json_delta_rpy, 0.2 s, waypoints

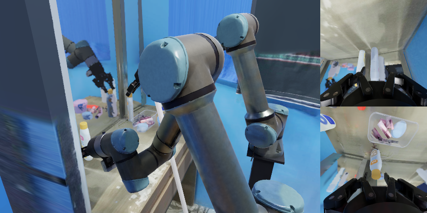R 750 -289 175, 57 4 -82, -7 100 0, 58. L 668 220 123, 83 -24 -50, 28 96 0, 67. Camera 92 791 645, 36 -84 -41, -92 -40 0

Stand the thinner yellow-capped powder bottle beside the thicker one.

{"right": {"position": {"x": 7.2, "y": 1.0, "z": -10.5}, "rotation": {"roll": 0.2, "pitch": 0.0, "yaw": -0.3}, "grip": 0.62}, "left": {"position": {"x": 0.7, "y": 0.3, "z": -0.5}, "rotation": {"roll": 0.0, "pitch": 0.1, "yaw": 0.0}, "grip": 0.76}}
